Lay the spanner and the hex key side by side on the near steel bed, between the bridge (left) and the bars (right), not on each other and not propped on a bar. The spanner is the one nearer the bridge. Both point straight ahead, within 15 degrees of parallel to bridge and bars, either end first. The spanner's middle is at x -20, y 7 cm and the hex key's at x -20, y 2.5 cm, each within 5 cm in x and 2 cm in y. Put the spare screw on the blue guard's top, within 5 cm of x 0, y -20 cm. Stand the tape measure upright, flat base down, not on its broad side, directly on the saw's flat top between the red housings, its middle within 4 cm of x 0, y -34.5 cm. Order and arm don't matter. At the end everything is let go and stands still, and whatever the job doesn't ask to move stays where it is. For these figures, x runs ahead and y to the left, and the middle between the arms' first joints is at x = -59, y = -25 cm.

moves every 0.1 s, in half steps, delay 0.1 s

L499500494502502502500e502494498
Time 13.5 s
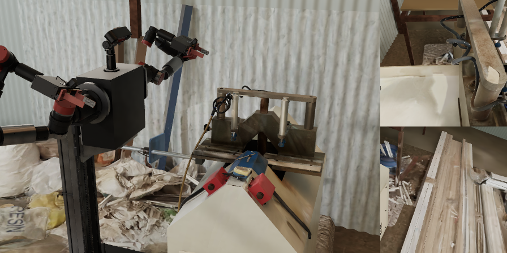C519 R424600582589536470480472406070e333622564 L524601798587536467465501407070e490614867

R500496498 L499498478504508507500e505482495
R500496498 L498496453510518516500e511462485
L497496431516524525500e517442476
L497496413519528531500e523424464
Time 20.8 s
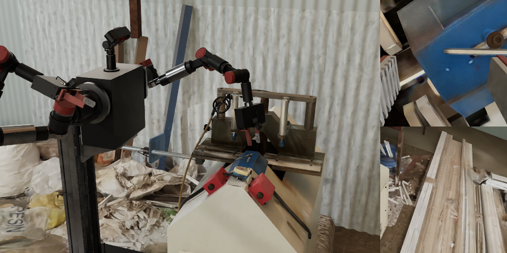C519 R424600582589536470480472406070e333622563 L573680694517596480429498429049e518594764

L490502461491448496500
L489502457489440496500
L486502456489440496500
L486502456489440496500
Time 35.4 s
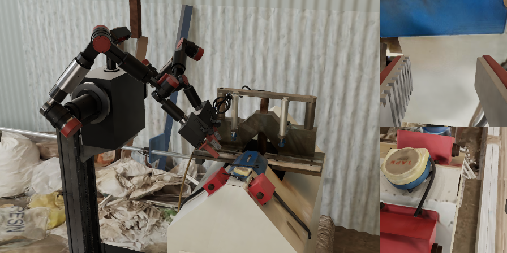C519 R528659624576565490484502401070e430555618 L536670680549587497472513405034e497583747

R473510481496500491500e501504459 L572486427479496498500
R488504490 L591492421481494496500
L595500428487496495500
L571528450494496499500
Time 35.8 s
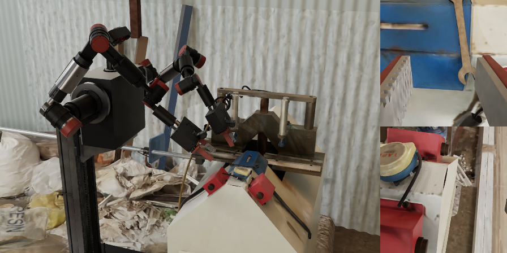C519 R525660621578561488484501401070e429555616 L554668665551585487474501403034e499592743

L546554467
L519552484499500504500
L503538495
L502518500
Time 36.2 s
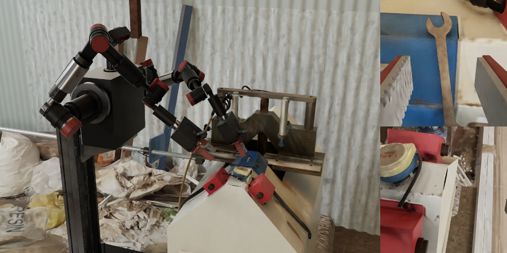C519 R525660621578561488484501401070e429555616 L559677660549586487474500403034e499605736

L502506500
hold
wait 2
L500508500500500502500
L502520500
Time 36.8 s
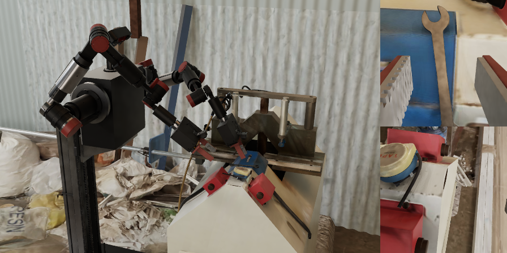C519 R525660621578561488484501401070e429555616 L560679660549586487475499403034e499608736

L504534499503500503487
L506544499503500505487
L502538500501500506492
L500526500
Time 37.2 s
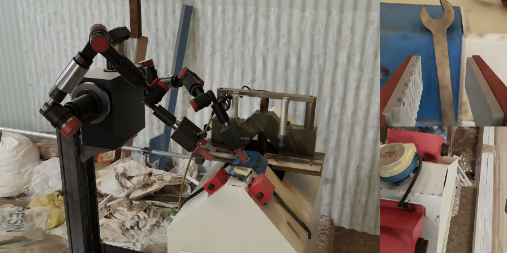C519 R525660621578561488484501401070e429555616 L561686660546588488475500403022e499613734

L500516500
L502514500
L502508500500500502479
L500502500500500502479
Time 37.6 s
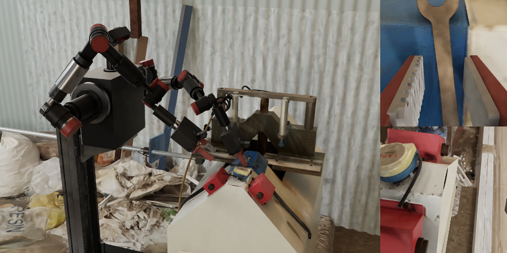C519 R525660621578561488484501401070e429555616 L562688660546588488475500403012e499615734

L498500500500500500488
L498500500500500500492
L500500500500500500492
L500500498500500500492
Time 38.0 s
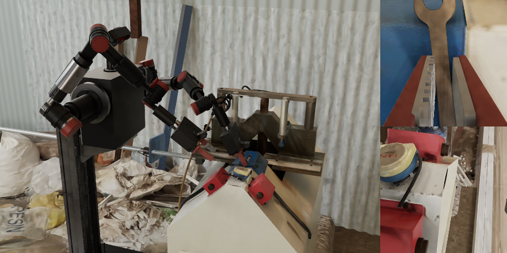C519 R525660621578561488484501401070e429555616 L561688660546588488475500403009e498616733

hold
hold
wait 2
L498490502
L495478503
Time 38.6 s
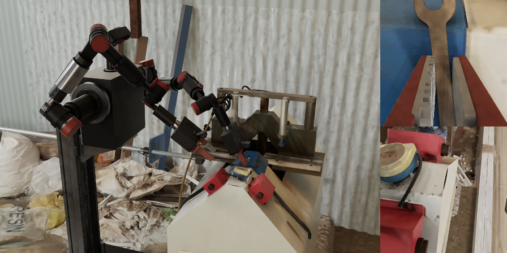C519 R525660621578561488484501401070e429555616 L560688660545588488474501403009e498613734

L478462519508502500492
L463450535514502499492
L439462556525504494492
L420478575537508492492
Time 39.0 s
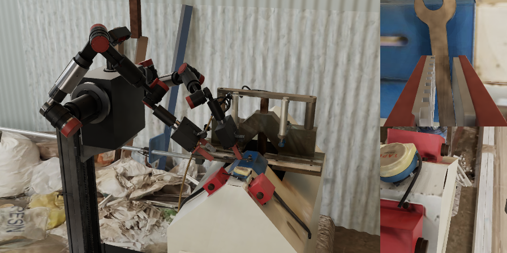C519 R525660621578561488484501401070e429555616 L552681668546589498473512404009e498604736

L421490587543510493492
L426494594543508493492
L442504603541506493492
L456512610541508491492
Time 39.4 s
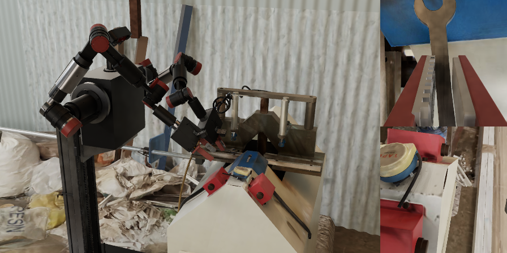C519 R525660621578561488484501401070e429555618 L536681688551583522468542415009e494594737

R504502507498502502500 L474522614537508492492
R510506516495504505500 L486526616535506492492
R525512538491506508500 L501530616531506493492
R537516556488508513500 L509532615529506494492e521502514
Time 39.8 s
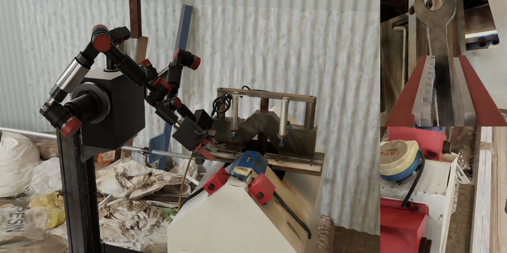C519 R529661626575564482481495402070e434558625 L533687716558570542467566433009e495590740

R549522573487512517500 L526534611521504495492e533504521
R556526586486516519500 L539540606514504499492
R552538558491514514500 L544536591508502500492
R549548526494508510500 L545532576505500503492
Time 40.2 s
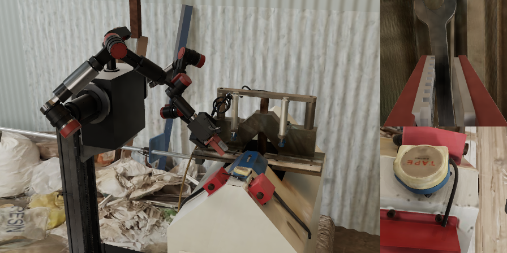C519 R539666639566569471475484405070e442566634 L540694735560565547467573440009e500590744

R534538505497502505500 L535528558499498506492
R518526498 L525526548497496507492
R509512496 L517520533497496507492
R502504498e509508486 L511516524497496507492
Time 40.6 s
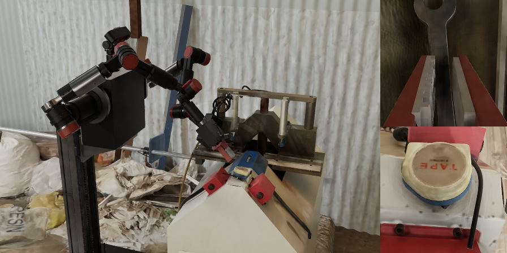C519 R544671639564570469474482405070e449574635 L546699746555568548466571438009e506590750

R500500500e506504489 L505510513497496503514
L503502503500498500509
hold
hold
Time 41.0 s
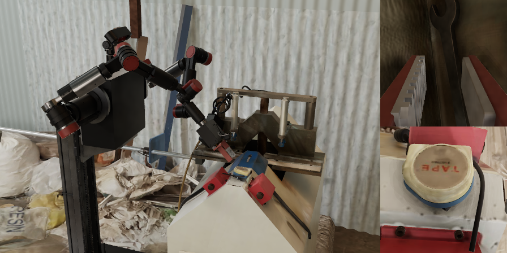C519 R544671639564570469474482405070e450574634 L546700747554570548466570437018e508590752

hold
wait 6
R512512497498504500500 L496494491500502498500
R523522495496506501500 L492488481501504496500
R525528494498506500500 L479476458503506493500
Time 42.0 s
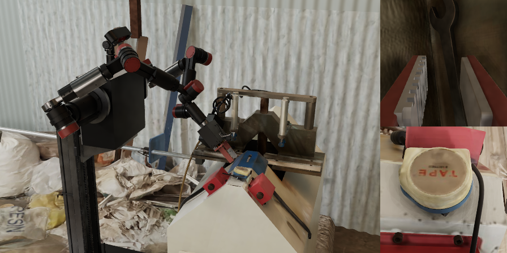C519 R547674638563570466471481406070e453578634 L545699744556568547466571439018e505590749

R527530494498506500500 L468466439504506489500
R516518497 L454462420500502492500
R502506500 L443460406495500497500
Re503504487 L447458397485504499500
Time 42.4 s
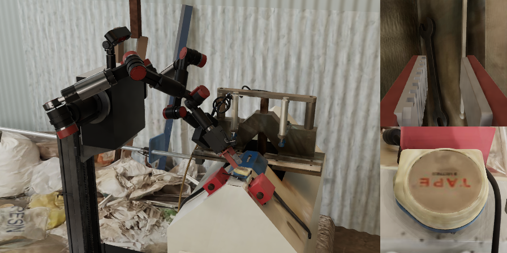C519 R550677637562570465469480407070e456583634 L535690726560567544468571437018e498589743

Re505504485 L455456395480510500500
L466454393473514500511
L472452389467516501511
L479456404467514501510
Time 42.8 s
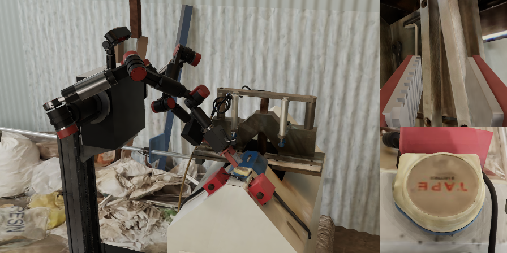C519 R550677637562570464469480407070e456583633 L528682706563573527461559429029e493585741

L484462417471512500505
L490474445482508500500
L495484466490506500500
Re503504487 L499494484
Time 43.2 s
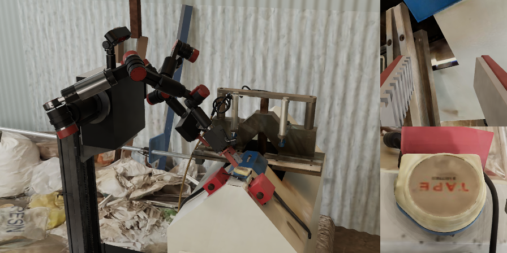C519 R550677637563569464469480407070e456583633 L526677694564576512456548424033e491582743

Re504504489 L499498496
hold
hold
hold
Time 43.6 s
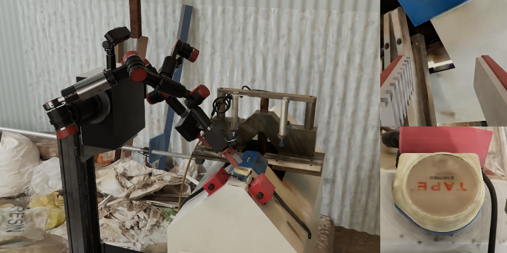C519 R550677637562570464469480407070e457584632 L526676693564576511456548424033e491582743

hold
hold
hold
hold
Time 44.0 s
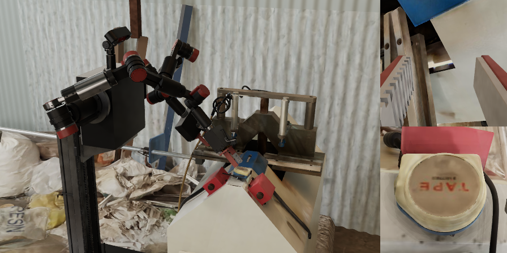C519 R550677637563569464469480407070e457585632 L526676693564576511456548424033e491582743

R509514496
R519526492
R522530489
R524528489
R513516493500500500480
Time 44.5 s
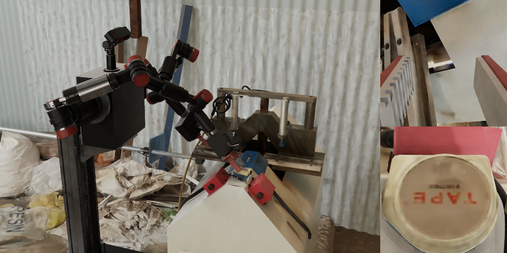C519 R554682635562570464469480407070e460588631 L526676693564576511456548424033e491582743

R502504498500500500480
R500500500500500500487
R502500500500500500487
R500500500500500500487
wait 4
R500488502
R501474504
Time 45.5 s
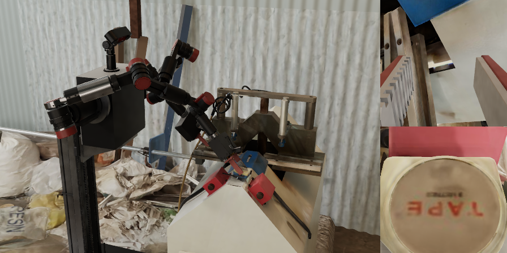C519 R554683635562570464469480407064e460589630 L526676693564576511456548424033e491582743

R495458495491492506490
R487446486484482510490
R481450471474470514490
R477458460465462520490
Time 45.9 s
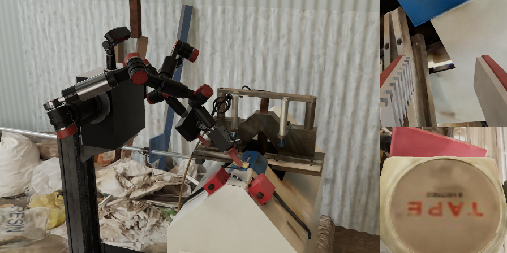C519 R552673633562570465485467407064e457583628 L526676693564576511456548424033e491582743

R476462456463460520490
R476462456465460520490
R474468456467456519490
R474472456467454517490
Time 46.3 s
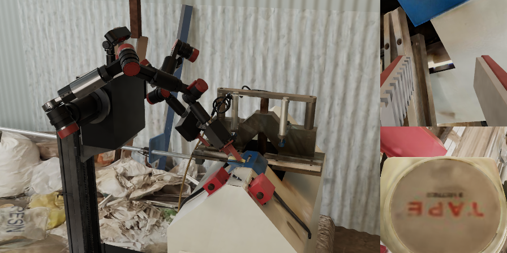C519 R547666623562571466521444420064e450574620 L526676693564576511456548424033e492582743

R474480455470452513490 L505498487496502501500e513506505
R474484455474450512490 L509496474493506504500e518506508
R473486453474448512490 L519492445485514505500
R476486454475448509490 L528486420477520507500
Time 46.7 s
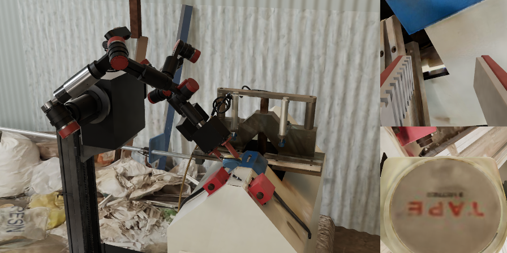C519 R542663615567571476553433449064e442567607 L528675686563578503451542424033e495583745

R474490455474450512490 L535482398472526510500
R474490456474450512490 L540480385468530511500
R480494463472452512490 L544480380466532512500
R485498468470454511490 L544480380466530513500
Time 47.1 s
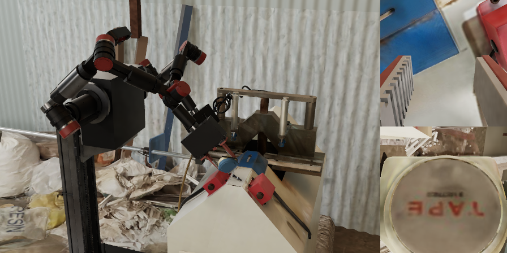C519 R536661605567573487572432489064e435566593 L535671662553580471432520430033e502587749

R491502479466454512490 L544488380468528513500
R497504484464456512490 L544494382470528511500
R497506486464458512490 L538520404481518508500
R497506486464458512490 L537544424491506506500
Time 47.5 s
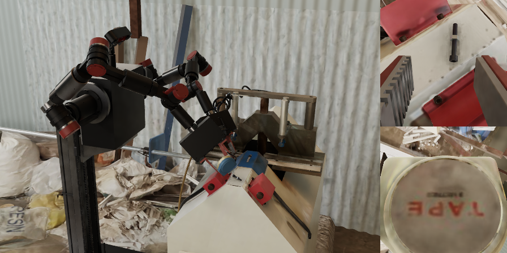C519 R535661602564576490573444538064e432569584 L547670636540574446419501442033e508601747

R499506486462458512490 L518544451
R499506488462458512490 L511532473
R497506488464458512490 L506516489
R497506486464458512490 L497506497
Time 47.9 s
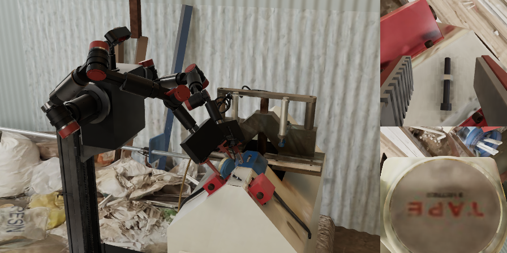C519 R535663600561578488561463570064e433571582 L549675631538574445418500442033e507610742

R499506486461456510490
R499506488461456510490
R497506488468464511490
R498506490472470510490
